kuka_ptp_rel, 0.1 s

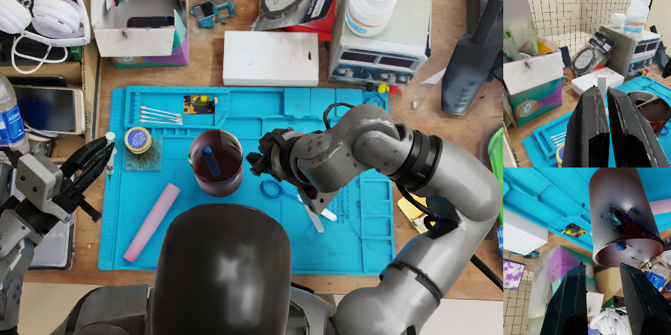R joints -83 -51 45 -21 -37 -66 56, 238 -2 151, 29 48 -83, -81 58 5, 25. L joints 40 48 58 -47 -74 24 -32, 210 190 209, 81 -58 -6, -58 -82 5, 6. Camera 0 -13 955, 26 2 -97, 8 -100 0

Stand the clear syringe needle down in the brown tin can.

R: GRIP(25.3)
L: PTP_REL {A1 -2.58, A2 -2.59, A3 -3.94, A4 -0.12, A5 2.11, A6 -2.57, A7 -1.41}
L: GRIP(0.0)
